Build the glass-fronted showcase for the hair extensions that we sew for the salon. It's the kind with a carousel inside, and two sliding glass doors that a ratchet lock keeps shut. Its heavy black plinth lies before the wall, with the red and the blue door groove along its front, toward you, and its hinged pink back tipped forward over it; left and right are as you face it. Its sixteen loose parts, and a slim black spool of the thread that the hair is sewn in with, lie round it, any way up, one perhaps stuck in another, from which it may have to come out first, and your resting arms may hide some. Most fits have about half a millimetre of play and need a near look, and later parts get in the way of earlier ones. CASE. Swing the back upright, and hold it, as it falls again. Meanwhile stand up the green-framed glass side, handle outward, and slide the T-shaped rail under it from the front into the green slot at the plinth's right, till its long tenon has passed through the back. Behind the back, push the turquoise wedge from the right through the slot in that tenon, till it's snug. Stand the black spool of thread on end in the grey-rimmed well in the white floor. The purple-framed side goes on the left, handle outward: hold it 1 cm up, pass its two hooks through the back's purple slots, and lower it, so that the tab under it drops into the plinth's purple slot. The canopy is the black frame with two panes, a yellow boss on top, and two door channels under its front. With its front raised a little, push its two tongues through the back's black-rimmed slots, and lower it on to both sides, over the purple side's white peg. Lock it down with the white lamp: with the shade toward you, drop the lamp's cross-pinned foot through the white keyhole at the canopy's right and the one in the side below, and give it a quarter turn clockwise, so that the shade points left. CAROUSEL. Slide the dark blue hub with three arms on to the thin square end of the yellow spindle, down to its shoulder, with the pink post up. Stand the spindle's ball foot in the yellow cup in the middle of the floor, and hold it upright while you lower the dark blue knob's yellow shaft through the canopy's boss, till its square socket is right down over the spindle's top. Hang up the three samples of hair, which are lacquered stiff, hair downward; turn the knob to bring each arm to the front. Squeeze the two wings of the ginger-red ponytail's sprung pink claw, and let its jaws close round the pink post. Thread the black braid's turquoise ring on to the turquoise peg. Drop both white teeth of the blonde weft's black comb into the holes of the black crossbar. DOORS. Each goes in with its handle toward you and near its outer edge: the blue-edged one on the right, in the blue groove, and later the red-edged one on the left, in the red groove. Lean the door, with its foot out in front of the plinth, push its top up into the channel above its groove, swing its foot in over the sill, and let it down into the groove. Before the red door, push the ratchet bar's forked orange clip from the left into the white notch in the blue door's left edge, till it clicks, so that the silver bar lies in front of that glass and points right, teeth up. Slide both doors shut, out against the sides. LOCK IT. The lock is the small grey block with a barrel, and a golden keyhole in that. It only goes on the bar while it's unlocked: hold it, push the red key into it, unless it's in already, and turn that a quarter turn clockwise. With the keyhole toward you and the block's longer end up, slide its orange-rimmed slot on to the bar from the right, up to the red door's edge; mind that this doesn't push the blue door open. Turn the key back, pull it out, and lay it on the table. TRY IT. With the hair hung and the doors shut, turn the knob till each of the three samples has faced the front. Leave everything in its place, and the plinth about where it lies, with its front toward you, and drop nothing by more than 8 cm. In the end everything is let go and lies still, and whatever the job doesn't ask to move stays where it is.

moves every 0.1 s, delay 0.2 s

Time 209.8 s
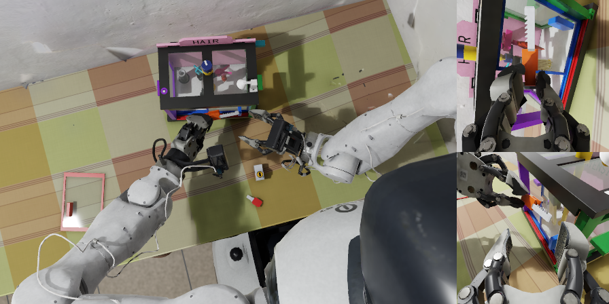C586 R504760286409514539539499592060e600688291 L484766294549537579521583448013e422684195

L466502495499498509490e535560412
L465502494498498509490e534557414
L463503494498497510490e534554417
L462503494498497510490e533551420
